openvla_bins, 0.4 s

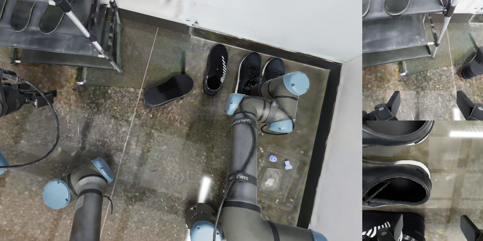R 287 -102 957, -24 7 97, -25 96 -13, 87. L -441 -100 670, 15 -35 92, 96 26 -6, 88. Camera 1079, 0 -10 -100

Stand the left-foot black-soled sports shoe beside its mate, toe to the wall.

111 127 121 128 126 120 254 128 128 128 128 128 128 255
